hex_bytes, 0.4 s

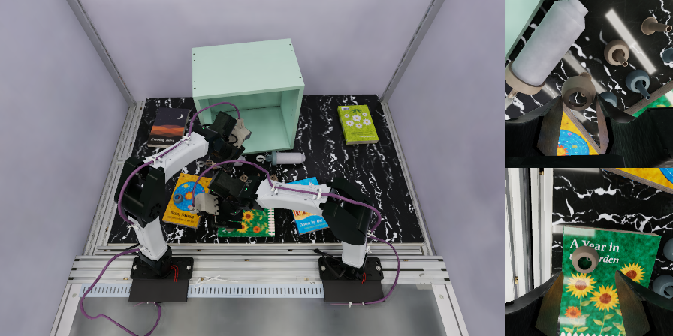R -105 874 315, -51 86 -4, -10 -1 99, 55. L -116 864 519, 25 92 31, 75 1 -66, 35. Camera 957, -2 86 51, 100 2 0

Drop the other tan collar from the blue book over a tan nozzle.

8008027F68008008005B27FA7FB7FF80F7ED801B9C
